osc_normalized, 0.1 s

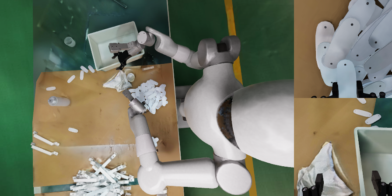R 460 -320 204, 77 22 -60, 28 -96 1, 71. L 335 -33 31, -1 0 -100, -75 -66 1, 26. Camera 287 -31 994, 0 -7 -100, -100 7 0

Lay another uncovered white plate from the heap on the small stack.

[0.000, 0.000, 0.000, 0.000, 0.000, 0.000, -1.00, -0.023, 0.048, 0.084, 0.000, 0.000, 0.000, 0.41]
